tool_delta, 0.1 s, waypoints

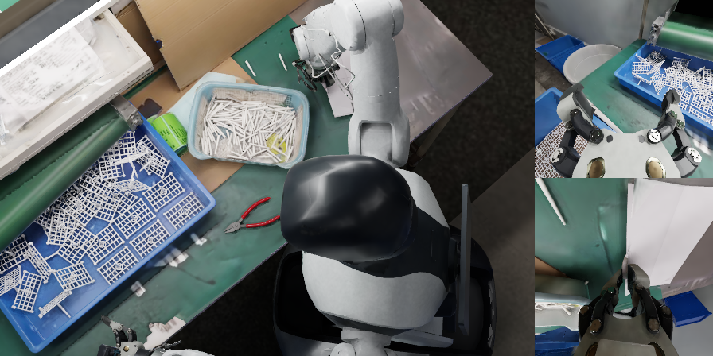R 146 1651 734, 11 99 5, 95 -12 29, 8. L -377 1491 37, -94 24 24, 24 -3 97, 120. Camera 1694, 0 96 27, 100 0 0

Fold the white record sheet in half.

R497502501499499501492
